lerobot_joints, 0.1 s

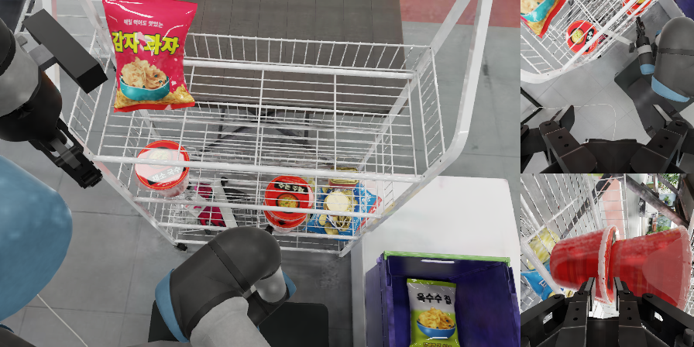R joints -137 21 81 -230 -155 -40, 395 3 -379, 81 -48 -34, 29 -18 94, 22. L joints -203 -116 116 -88 -89 18, 328 260 312, -2 3 -100, -66 -75 -1, 85. Camera 149 7 756, 36 3 -93, 7 -100 0
{"right_j1.pos": -136.5, "right_j2.pos": 20.5, "right_j3.pos": 81.4, "right_j4.pos": -229.5, "right_j5.pos": -154.8, "right_j6.pos": -40.1, "right_grip.pos": 26, "left_j1.pos": -203.4, "left_j2.pos": -116.2, "left_j3.pos": 115.7, "left_j4.pos": -88.1, "left_j5.pos": -88.9, "left_j6.pos": 17.7, "left_grip.pos": 100}

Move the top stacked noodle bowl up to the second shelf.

{"right_j1.pos": -133.2, "right_j2.pos": 11.7, "right_j3.pos": 93.4, "right_j4.pos": -223.4, "right_j5.pos": -157.5, "right_j6.pos": -30.4, "right_grip.pos": 26, "left_j1.pos": -203.4, "left_j2.pos": -116.2, "left_j3.pos": 115.7, "left_j4.pos": -88.1, "left_j5.pos": -88.9, "left_j6.pos": 17.7, "left_grip.pos": 100}
